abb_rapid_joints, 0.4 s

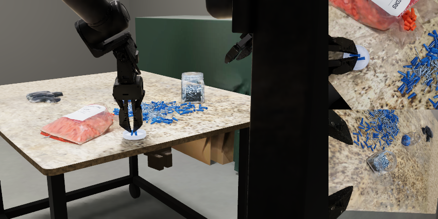R joints 49 -23 -9 -145 -14 49 11, 263 -245 152, 60 23 -76, 35 -94 0, 95. L joints 14 72 -48 -126 57 35 27, 143 251 23, 22 -17 -96, -59 -81 0, 6. Camera -880 826 382, 80 -54 -25, -56 -83 -2
T_ROB_R: MoveAbsJ [49.1,-23.4,-9.0,-144.7,-13.8,48.8,10.6], vmax, fine, tool0;
T_ROB_R: g_MoveTo 94.6;
T_ROB_L: MoveAbsJ [14.0,72.3,-47.8,-125.6,57.3,34.7,27.1], vmax, fine, tool0;
T_ROB_L: g_MoveTo 5.6;

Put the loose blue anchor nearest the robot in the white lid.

T_ROB_L: MoveAbsJ [14.0,73.1,-47.3,-127.4,58.8,35.5,28.2], vmax, fine, tool0;
T_ROB_L: g_MoveTo 15.8;
